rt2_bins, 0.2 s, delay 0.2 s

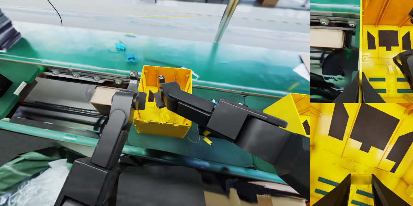R 543 -17 67, 18 5 -98, 23 -97 -1, 33. L 521 107 154, 54 -8 -84, -14 -99 0, 3. Base. Camera 217 27 667, 48 0 -88, -1 -100 -1

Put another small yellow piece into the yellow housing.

0 131 124 119 125 129 125 187 128 128 128 128 128 128 255 128 128 128
